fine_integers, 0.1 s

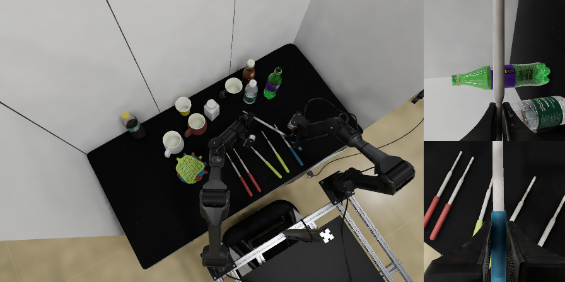R 265 -193 183, 33 46 -83, 46 -84 -28, 12. L 420 -106 186, 29 -93 -22, -8 21 -98, 4. Camera 85 254 1362, 26 -13 -96, -49 -87 -1
26546,-19346,18282,-26160,-5612,-6143,1250,41956,-10581,18647,-3606,22943,-18348,430

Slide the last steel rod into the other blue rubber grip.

27115,-19001,18241,-26657,-6200,-4282,0,41828,-10685,18458,-3342,23026,-18211,0
